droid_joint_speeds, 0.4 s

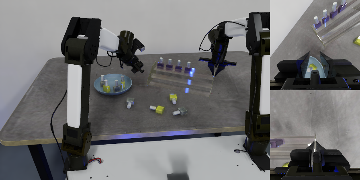R joints 1 111 91 -58 5 27, 417 -314 79, 17 -8 -98, -46 -89 0, 4. L joints -25 108 78 -14 6 35, 463 68 115, 58 -40 -71, -77 -54 -33, 33. Camera -478 156 581, 84 -7 -53, -9 -100 -1

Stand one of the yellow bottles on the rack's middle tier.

[0.00, 0.00, 0.00, 0.00, 0.00, 0.00, 1.00, 0.33, 0.05, 0.21, -0.50, 0.33, 0.49, 0.62]
